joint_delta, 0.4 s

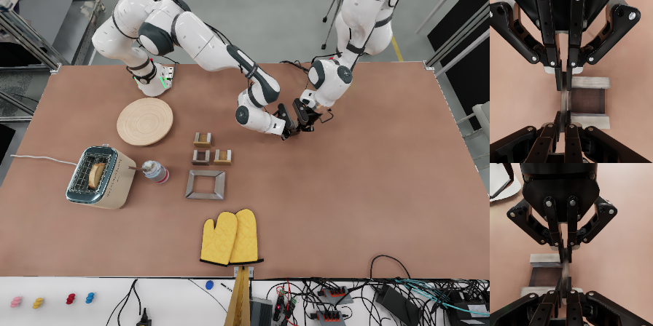R joints 62 54 -1 -78 70 149 -100, 326 244 56, -19 68 -71, 96 28 0, 9. L joints -55 1 12 -162 -61 172 91, 311 298 53, 7 -25 -97, -96 -28 0, 9. Camera 828 28 931, -35 -1 -94, 0 100 -1

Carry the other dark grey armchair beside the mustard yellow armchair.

R510432483467463479554491 L606342473447893415180491
